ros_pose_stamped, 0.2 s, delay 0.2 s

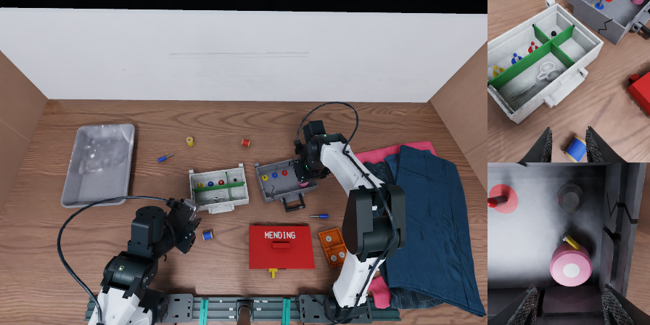R 394 -204 59, 6 0 -100, 24 -97 1, 41. L 224 144 155, 59 -47 -66, -56 -82 8, 21. Camera 41 18 876, 45 -1 -89, 0 -100 1
right_pose: {position: {x: 0.3943, y: -0.2036, z: 0.0593}, orientation: {x: 0.992, y: 0.121, z: 0.030, w: 0.003}}
right_gripper: {position: 0.0412}
left_pose: {position: {x: 0.2238, y: 0.1443, z: 0.1553}, orientation: {x: 0.874, y: -0.252, z: 0.384, w: 0.157}}
left_gripper: {position: 0.0214}

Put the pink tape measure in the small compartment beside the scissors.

right_pose: {position: {x: 0.3954, y: -0.2051, z: 0.0535}, orientation: {x: 0.992, y: 0.125, z: 0.023, w: 0.000}}
right_gripper: {position: 0.0421}
left_pose: {position: {x: 0.2239, y: 0.1444, z: 0.1554}, orientation: {x: 0.874, y: -0.252, z: 0.384, w: 0.158}}
left_gripper: {position: 0.0211}
